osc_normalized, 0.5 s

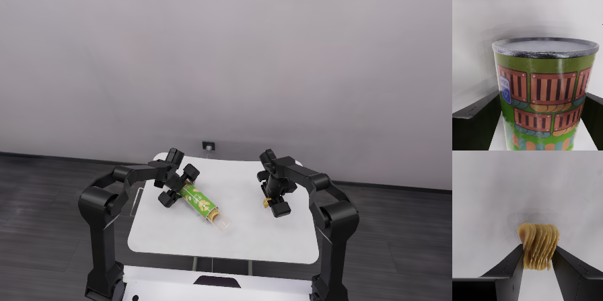R 347 -185 55, 0 -1 -100, -95 -33 1, 25. L 387 158 31, 22 -26 -94, 72 -61 34, 65. Camera -69 -21 890, 62 2 -78, 5 -100 1

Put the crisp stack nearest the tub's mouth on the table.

[-0.011, 0.006, -0.024, 0.007, -0.006, 0.002, 0.44, 0.000, 0.000, 0.000, 0.000, 0.000, 0.000, -0.37]
